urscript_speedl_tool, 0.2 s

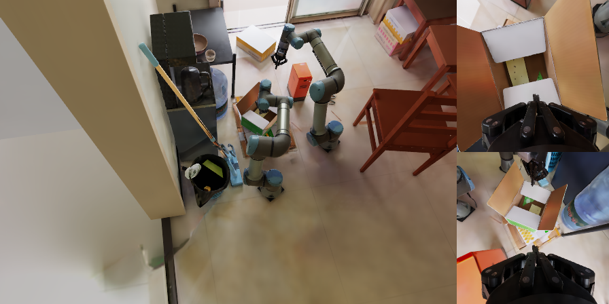R 363 1901 1687, -19 94 -28, -94 -10 32, 0. L 244 2019 1360, -1 100 -5, 61 -3 -79, 0. Camera 2271, 0 89 46, 100 0 0

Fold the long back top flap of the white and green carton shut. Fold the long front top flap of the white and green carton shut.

speedl(in_tool([0.125, 0.177, 0.149, -0.09, 0.18, -1.21]), a=5) # right
rq_move(255) # right
speedl(in_tool([0.073, 0.116, -0.121, 0.28, 0.19, 1.21]), a=5) # left
rq_move(254) # left
